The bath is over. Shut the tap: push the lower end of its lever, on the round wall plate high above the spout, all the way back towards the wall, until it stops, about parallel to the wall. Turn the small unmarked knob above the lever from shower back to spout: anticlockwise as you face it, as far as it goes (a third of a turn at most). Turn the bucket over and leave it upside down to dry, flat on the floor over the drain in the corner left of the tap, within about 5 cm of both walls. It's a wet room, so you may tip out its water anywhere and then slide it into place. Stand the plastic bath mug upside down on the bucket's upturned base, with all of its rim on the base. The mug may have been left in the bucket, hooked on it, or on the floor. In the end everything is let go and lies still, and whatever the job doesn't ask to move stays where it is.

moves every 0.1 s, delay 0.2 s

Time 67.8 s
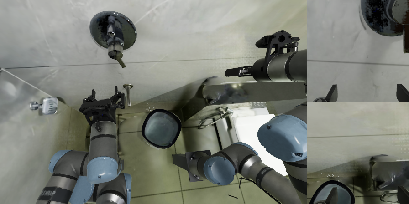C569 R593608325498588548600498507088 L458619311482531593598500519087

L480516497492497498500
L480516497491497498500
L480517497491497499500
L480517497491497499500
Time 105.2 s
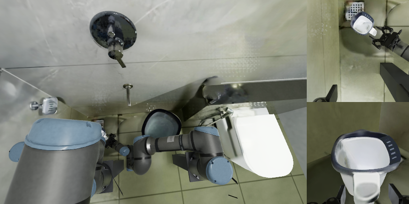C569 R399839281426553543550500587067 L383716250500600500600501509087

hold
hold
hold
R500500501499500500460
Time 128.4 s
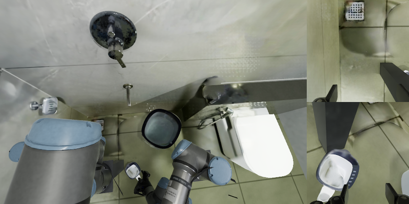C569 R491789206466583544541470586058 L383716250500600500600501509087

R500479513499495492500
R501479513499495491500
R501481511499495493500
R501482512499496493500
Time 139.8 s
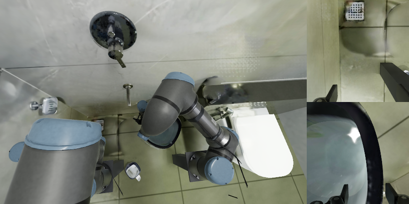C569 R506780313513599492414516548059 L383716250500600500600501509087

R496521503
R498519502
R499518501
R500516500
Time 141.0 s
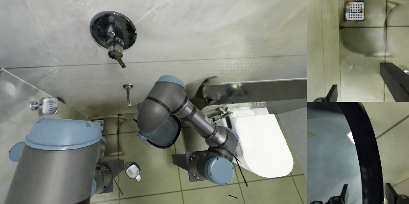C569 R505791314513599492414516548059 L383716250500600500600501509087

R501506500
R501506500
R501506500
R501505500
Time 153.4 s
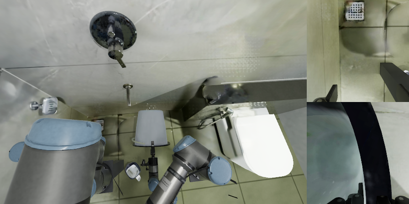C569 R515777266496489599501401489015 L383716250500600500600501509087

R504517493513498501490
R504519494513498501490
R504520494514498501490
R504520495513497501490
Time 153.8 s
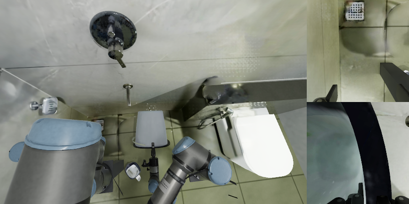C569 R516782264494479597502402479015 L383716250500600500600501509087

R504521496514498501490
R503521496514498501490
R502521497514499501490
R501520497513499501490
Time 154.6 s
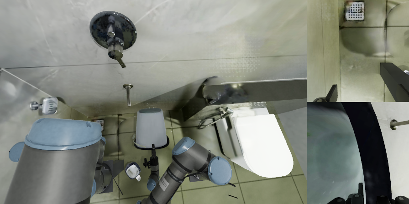C569 R517792262492458590504409458015 L383716250500600500600501509087

R501512500507500500490
R500511500507500501490
R500509500506500501490
R500508500506500501490
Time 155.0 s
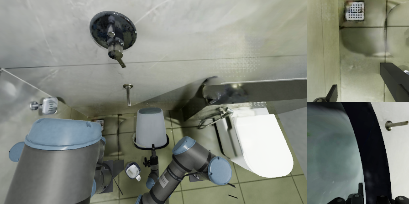C569 R517796262492452588504412453015 L383716250500600500600501509087

R500507500505500500490
R500507500505500500490
R500506500504501500490
R500505500504501500490
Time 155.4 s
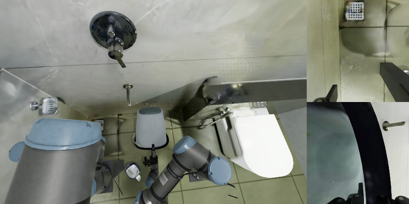C569 R517798263492449585505414449015 L383716250500600500600501509087

R501505500503501500490
R500504500
R500504500503500500490
R500504500
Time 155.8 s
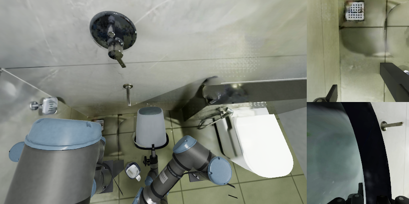C569 R517799263493446584505416446015 L383716250500600500600501509087

R500504500
R500504500
R500504500502500500490
R500505500
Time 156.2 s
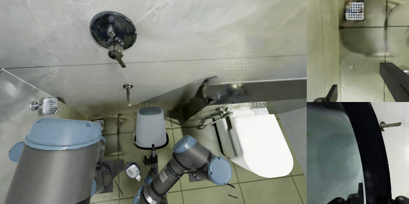C569 R517800263492445583505417445015 L383716250500600500600501509087

R500505500502500501490
R500505500
R500505500502500501490
R500504500
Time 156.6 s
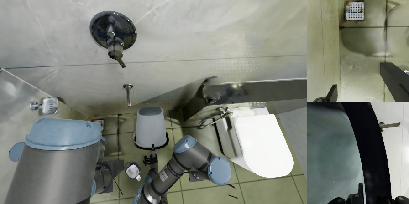C569 R518801262493443582505418443015 L383716250500600500600501509087

R500503500
R500502500
hold
hold
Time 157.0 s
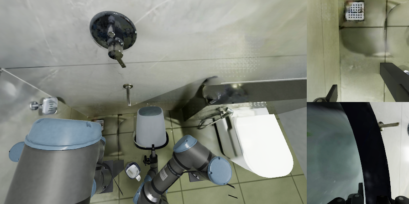C569 R518802262493442581505418442015 L383716250500600500600501509087

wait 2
L504496502499500500500
L507492504498498500500
L511488507497497501500
L513485508496496501500
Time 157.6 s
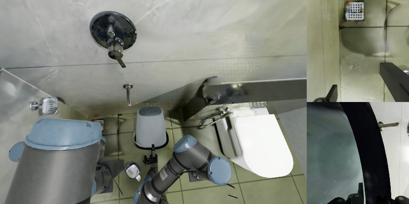C569 R518802262493442581505419442015 L383715251500600499600500509087

L514484509496495502500
L515484509496495502500
L515483510496494502500
L515484509496495501500
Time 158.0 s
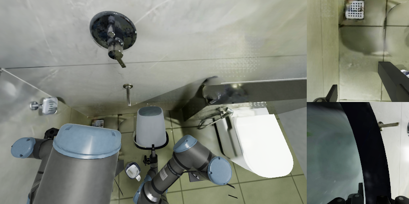C569 R518802262493442581505419442015 L387712252499600496599502513087

L515484509496495501500
L515484509496495501500
L515484509496495502500
L515484510496495502500
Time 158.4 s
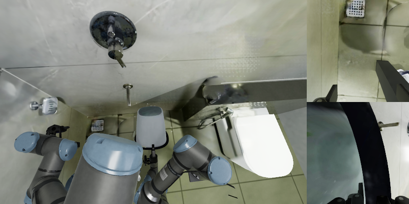C569 R518802262493442581505419442015 L390708255498600493599503517087

L515483510496494502500
L515483510497494502500
L516483510497494502500
L515484509497495502500
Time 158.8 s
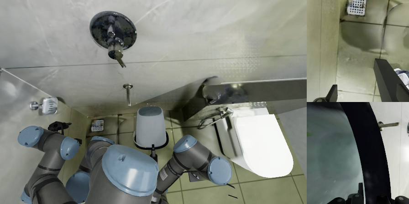C569 R518802262493442581505419442015 L394704257497599489598505521087

L516485508497495502500
L516485508496495501500
L517485508496495501500
L518485508496495501500
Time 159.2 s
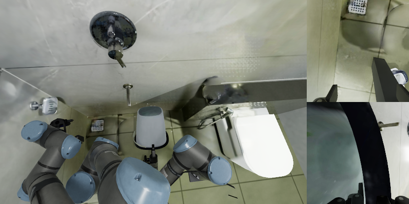C569 R518802262493442581505419442015 L398701259496599487596507526087

L518485508497495502500
L519485508497495502500
L519485508497494502500
L517486507497495502500
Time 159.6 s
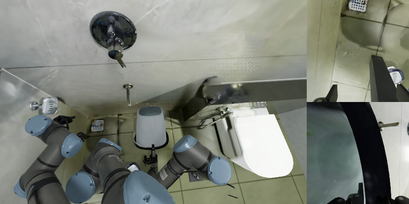C569 R518802262493442581505419442015 L402697261496599483595509529087

L518488506497495502500
L519489505498495502500
L521490505498495502500
L522490504498495502500
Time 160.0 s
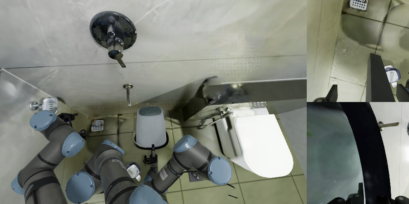C569 R518802262493442581505419442015 L407694262495598481594511533087

L522490504498495501500
L522490504498495501500
L523490504498495501500
L521491504498496502500
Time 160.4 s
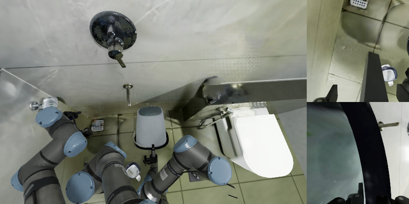C569 R518802262493442581505419442015 L412692263495598479592513537087

L522493502499496502500
L522494501499496502500
L523495500499496502500
L524496500500496501500
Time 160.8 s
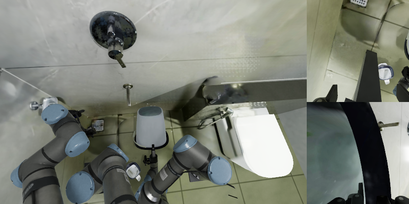C569 R518802262493442581505419442015 L417690264494597477590515540087

L524496500500496501500
L524496500500496501500
L525496500500496502500
L523496500500497502500
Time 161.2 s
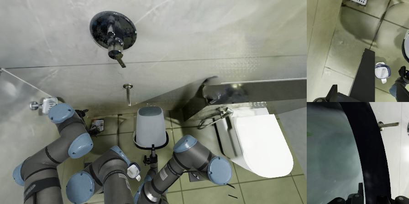C569 R518802262493442581505419442015 L423689264494597477589516543087

L523498499500497502500
L523499498500497501500
L524499497500497501500
L524500497501497501500
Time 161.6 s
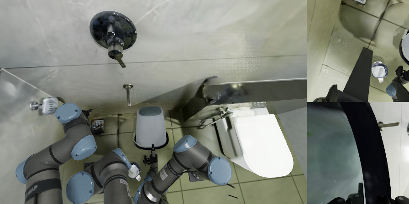C569 R518802262493442581505419442015 L429688264493597477587517546087

L525500497501497501500
L525500497501497501500
L525501496501497501500
L523501496
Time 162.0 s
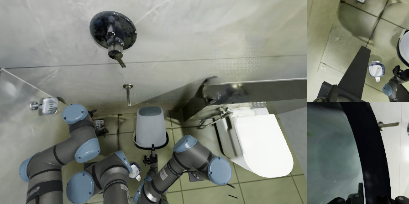C569 R518802262493442581505419442015 L434688263493597477586518548087

L523502496500497502500
L524502496500497502500
L524502497501497502500
L525502497501497501500
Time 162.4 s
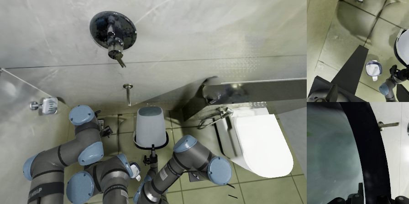C569 R518802262493442581505419442015 L440688262492597478584518550087

L525502497501497501500
L525502497501497501500
L525502496500497501500
L523502497500497501500
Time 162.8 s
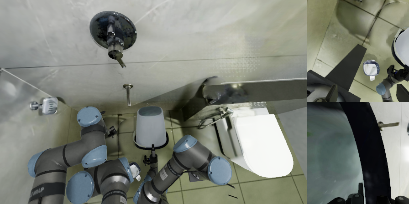C569 R518802262493442581505419442015 L446689261492597478583519553087

L523502498501497502500
L523503500501497502500
L524504501502497502500
L524505501502496502500
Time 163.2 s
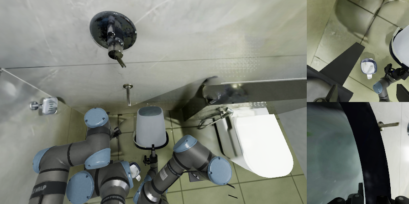C569 R518802262493442581505419442015 L452689260491597478581520555087

L524505501502496502500
L524505501501496502500
L524505501501496502500
L523504502501496502500
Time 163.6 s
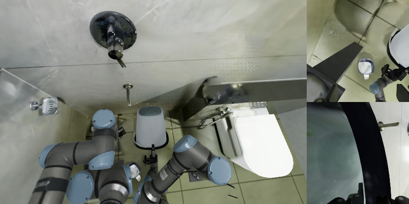C569 R518802262493442581505419442015 L457691260490597479579520558087

L523505503501496502500
L522506504502496502500
L522507505502496503500
L522508506502495503500
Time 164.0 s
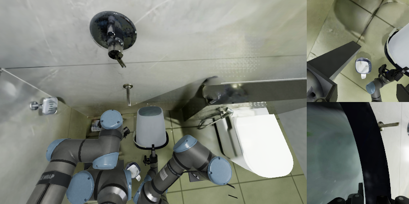C569 R518802262493442581505419442015 L463692261489597480577521560087

L523509506502495503500
L523509506502495503500
L523509506502495503500
L521509506502495502500
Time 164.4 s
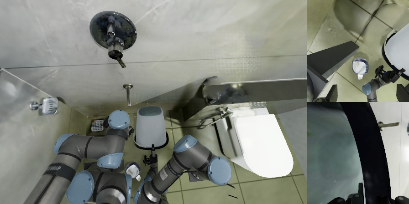C569 R518802262493442581505419442015 L468694262487597481574522564087

L520509507502495503500
L520510509502495503500
L519511510503495503500
L519512511503495503500
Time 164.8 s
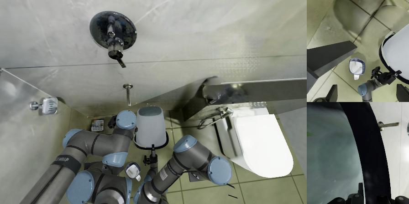C569 R518802262493442581505419442015 L473696263486597482571523567087

L519512511503494503500
L519513511503494503500
L519513511502494503500
L518512510502495503500
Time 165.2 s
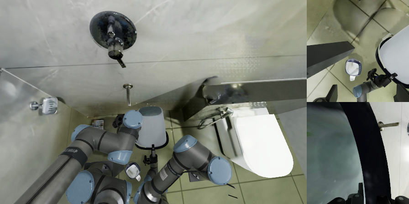C569 R518802262493442581505419442015 L478699266484597483567523571087

L517512511502495503500
L516513512502495504500
L515514513503494504500
L514514514503494504500
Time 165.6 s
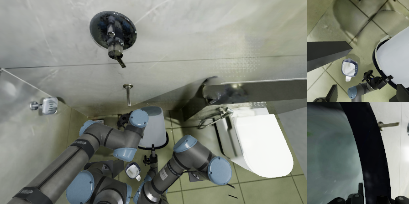C569 R518802262493442581505419442015 L482702268483597484563524574087

L514515514503494504500
L514515514503494503500
L515515515503494503500
L514514514503494503500
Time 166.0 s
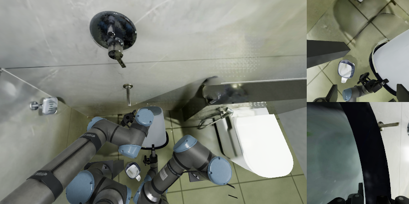C569 R518802262493442581505419442015 L485705271480597485558524578087

L513514514503494503500
L513514514502494504500
L512515515502494504500
L512515515502494504500
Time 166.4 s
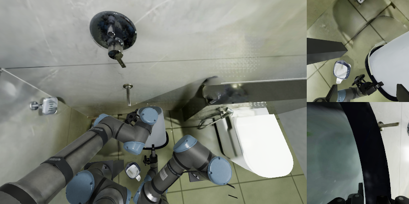C569 R518802262493442581505419442015 L489709274478597486554523581087

L512516515503494504500
L513516515503494503500
L513516515503495503500
L512515515503495503500
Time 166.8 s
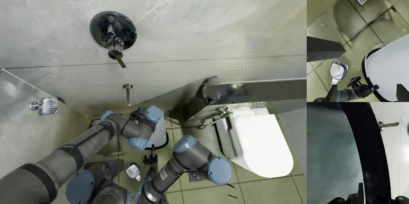C569 R518802262493442581505419442015 L491713278476596487549524584087

L512515515503495503500
L512515515503495504500
L512515515503494504500
L512515515503494504500
